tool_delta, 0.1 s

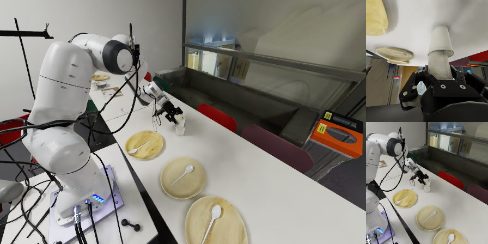R -3 552 707, 66 57 -49, 59 1 81, 70. Camera 681, 1 62 79, 100 -2 0

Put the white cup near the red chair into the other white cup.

R512507507499499501501
